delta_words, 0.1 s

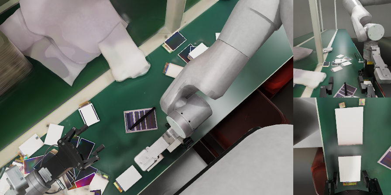R 92 831 154, 0 100 0, -65 -1 76, 54. L -133 659 115, 76 -2 65, 65 0 -76, 56. Camera 844, 0 95 32, 100 0 0

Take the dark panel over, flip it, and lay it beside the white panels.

R up 3 open 1 L right 0 tipaway 0 open 1
